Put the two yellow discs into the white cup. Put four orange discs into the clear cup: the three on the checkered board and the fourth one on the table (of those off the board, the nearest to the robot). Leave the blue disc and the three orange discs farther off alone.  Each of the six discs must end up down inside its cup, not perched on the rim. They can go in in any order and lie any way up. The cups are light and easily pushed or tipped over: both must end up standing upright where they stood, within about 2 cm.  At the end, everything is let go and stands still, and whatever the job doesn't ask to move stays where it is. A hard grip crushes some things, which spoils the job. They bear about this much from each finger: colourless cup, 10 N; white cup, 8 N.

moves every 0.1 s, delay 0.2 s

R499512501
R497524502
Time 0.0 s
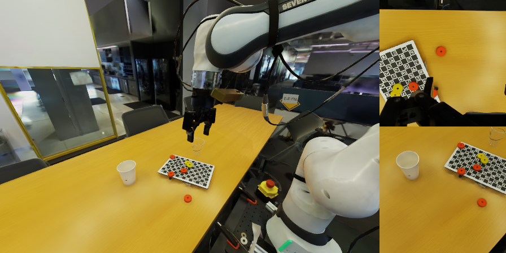C525 R507561353494599490434488426088e615482299

R495537503501500500476
R494546503501500500476
R493550502502499499479
R493551502502499499490
R493550502
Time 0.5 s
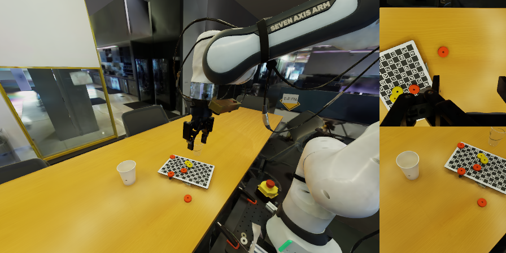C525 R506571354495599490433489427069e612481301

R493550503502499499500
R493550503503499499500
R493550503503499499500
R493550504503499499500
R494549505503500498500
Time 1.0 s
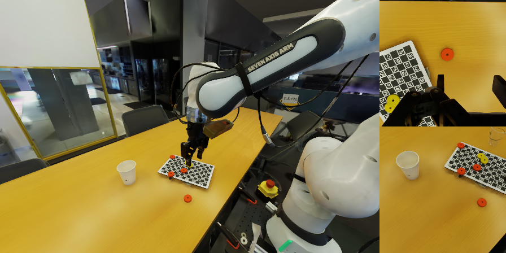C525 R504590355496600492433492426063e604479305

R494550506504500498500
R494550506504500498500
R494551507504500498500
R495551507503501498500
R495551507503501498500
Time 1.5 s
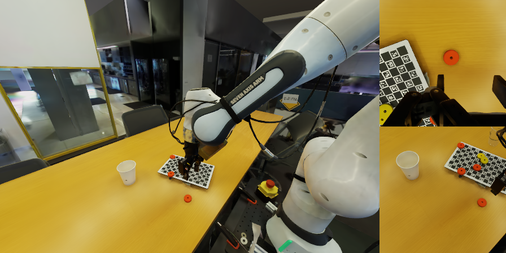C525 R502610355497600496434495425063e591477314

R494551507503501498500
R495537505502501498500
R495534504
R494530504502501499500
R493527505
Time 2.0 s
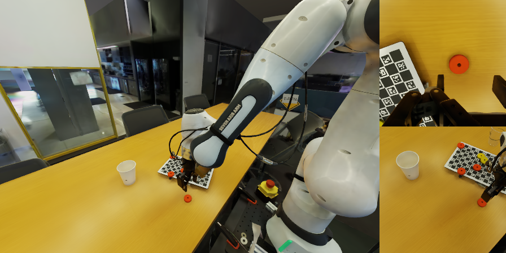C525 R502627357500600498434498425063e578478324

R493520504
R493518503
R494516504
R494514504
R495513504
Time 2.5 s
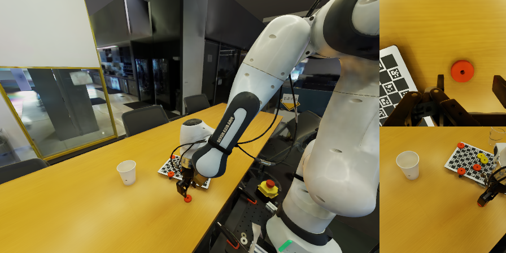C525 R501635357500600500434500425063e571481330

R496512505
R496511506
R496511506
R496511506
R496508505
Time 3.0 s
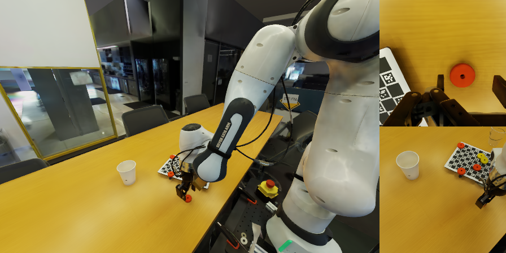C525 R501639357500600499434500425063e567483333

R496505505
R496502504
R496500504
R497499503
R498500502
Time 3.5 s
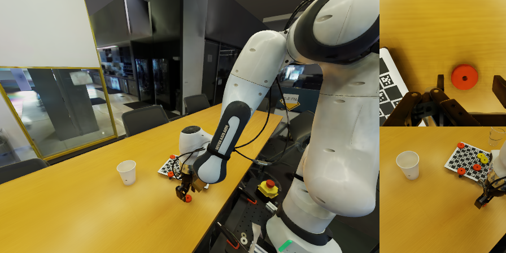C525 R500641357500600500433500425063e565484335

hold
hold
hold
hold
hold
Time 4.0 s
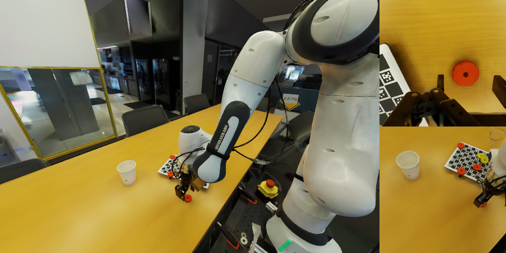C525 R500641358500600500433500426063e564484336

R500504499
R500507499
R501510499
R501512499
R500512500
R500511500
R499510500
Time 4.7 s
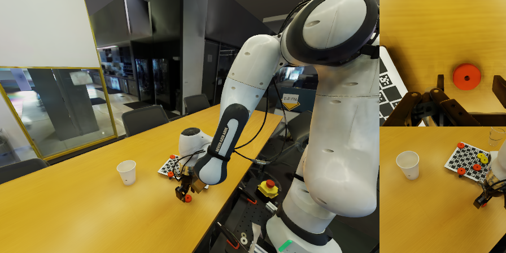C525 R500644358500600500433500426063e562485337

R499507500
R499504500
R499502500
hold
hold
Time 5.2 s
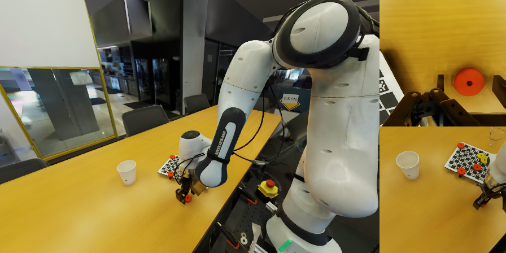C525 R500647358500600500433500426063e560487339

hold
hold
hold
R500500500500500500460
R500500500500500500460
R500500500500500500460
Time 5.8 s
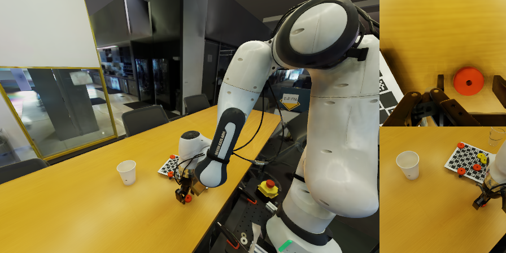C525 R500647358500600500433500426060e560487339

R500500500500500500460
R500500500500500500461
R500500499500500500463
R500500499500500500463
R500500499500500500463
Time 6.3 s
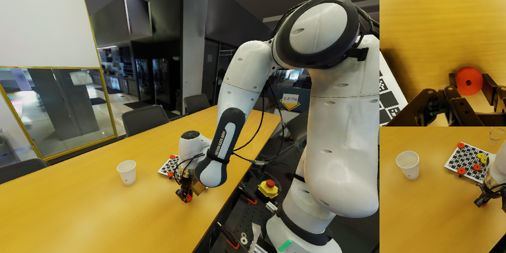C525 R500647358500600500433500426037e561486338

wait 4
R501488500
R501476500
R502460508
R505447516
R510446528
R513451535500500499490
R515461538
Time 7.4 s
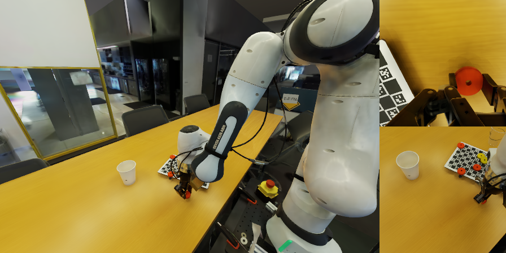C525 R498637361499600500432500427037e566483335

R515469539
R514475540498500499490
R514478542
R513480543498501499490
R512480543
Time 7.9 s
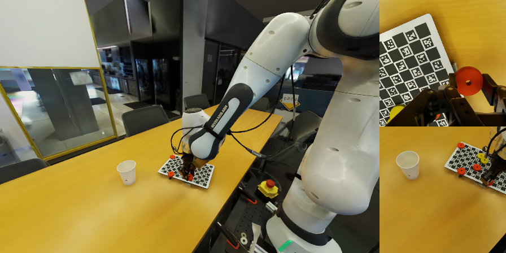C525 R502627377499600502431501428037e574480332

R511481542
R511481542498500499490
R510482542
R510484543497500500490
R509485543497500500490
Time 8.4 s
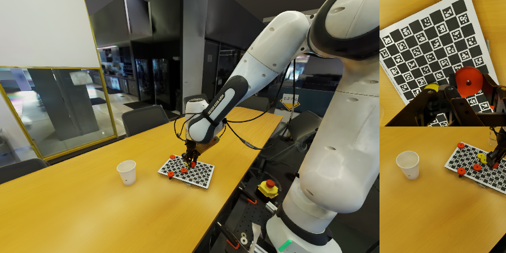C525 R506621393500600503429502430037e576480334

R509487543497500500490
R508488543496500500490
R507488543496499500490
R506488543496499500490
R506488543496500500490
